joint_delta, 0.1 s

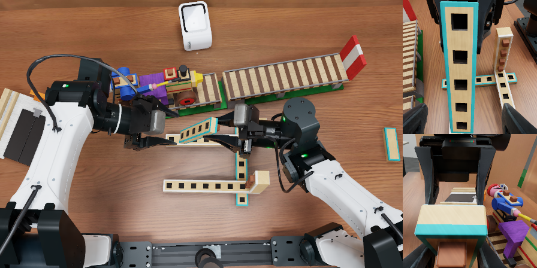R joints 21 76 30 33 -62 -15, 251 3 242, 14 99 -8, 99 -13 7, 31. L joints -3 88 69 -70 62 94, 256 83 239, -5 -89 -46, -99 10 -9, 57. Camera 22 33 910, 31 -2 -95, -3 -100 1

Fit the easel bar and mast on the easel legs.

R506496505497492509469 L500500499500501500501
